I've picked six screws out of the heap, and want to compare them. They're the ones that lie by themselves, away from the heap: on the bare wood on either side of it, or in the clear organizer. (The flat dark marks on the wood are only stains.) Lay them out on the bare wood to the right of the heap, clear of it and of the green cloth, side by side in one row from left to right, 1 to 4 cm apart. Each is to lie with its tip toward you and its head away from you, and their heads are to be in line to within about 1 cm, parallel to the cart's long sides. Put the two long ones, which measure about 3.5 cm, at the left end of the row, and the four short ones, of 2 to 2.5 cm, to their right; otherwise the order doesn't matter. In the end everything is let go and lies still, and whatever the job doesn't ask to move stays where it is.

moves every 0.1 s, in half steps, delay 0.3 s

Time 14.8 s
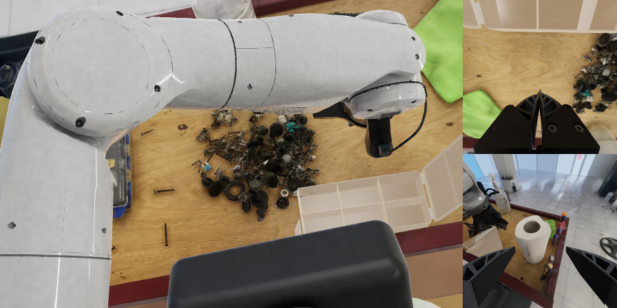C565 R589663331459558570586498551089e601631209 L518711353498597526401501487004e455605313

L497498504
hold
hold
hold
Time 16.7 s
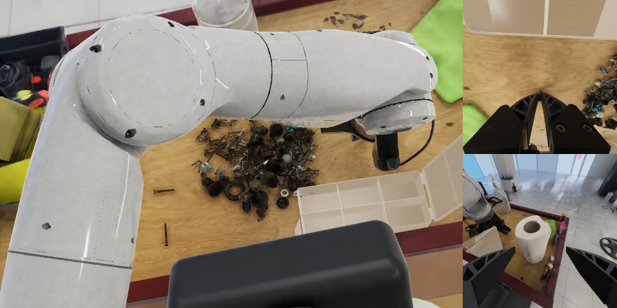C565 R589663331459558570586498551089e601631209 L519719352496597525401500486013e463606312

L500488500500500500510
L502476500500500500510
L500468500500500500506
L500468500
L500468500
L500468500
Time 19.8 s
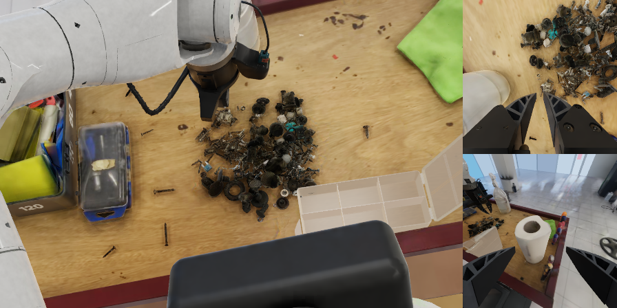C565 R589663331459558570586498551089e601631209 L460709365495600509492508401022e421601308

L437506477495470495500e460506472
L473502490498488498500e484504488
L496500497
hold
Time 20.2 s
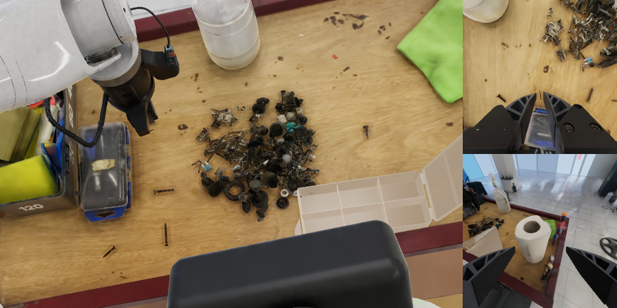C565 R589663331459558570586498551089e601631209 L433711359499600501533501406022e404603299

hold
hold
hold
hold
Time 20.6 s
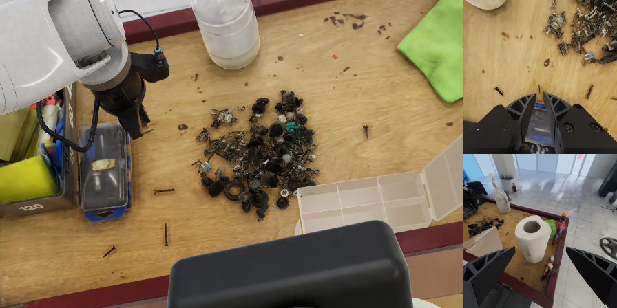C565 R589663331459558570586498551089e601631209 L432711358500600500536500407022e403603298

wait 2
L502508502500496500500
L504514503498492500500
L504524501498494500500
L504528501e520500515
L502530498e522496515
L494520499
L498514502
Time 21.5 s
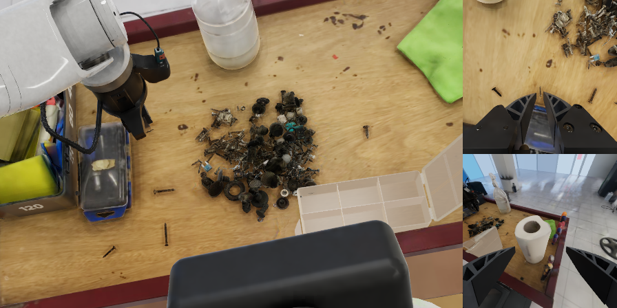C565 R589663331459558570586498551089e601631209 L432715358501600500539499408022e403605298

L500514500
L500510500e517492510
L500506500e519486509
L496502499
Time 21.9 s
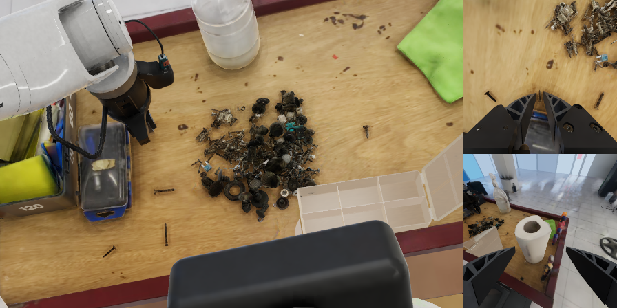C565 R589663331459558570586498551089e601631209 L432718358501600500539500408022e406604300

L496504499
L498504500500500502494
L498502500500500502494
L498502498500500502489
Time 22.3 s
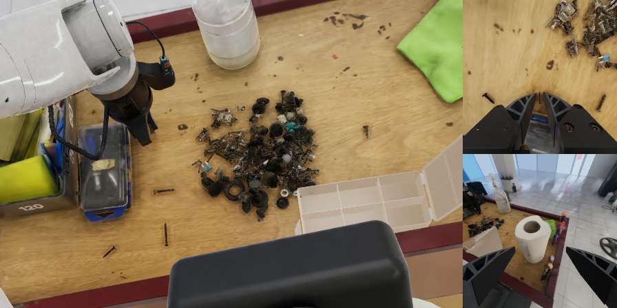C565 R589663331459558570586498551089e601631209 L432719358501600500539500408022e408603301

L499504496500500500490
L500502498500500500492
L501502496498500500495e506496503
L501502496498500500495
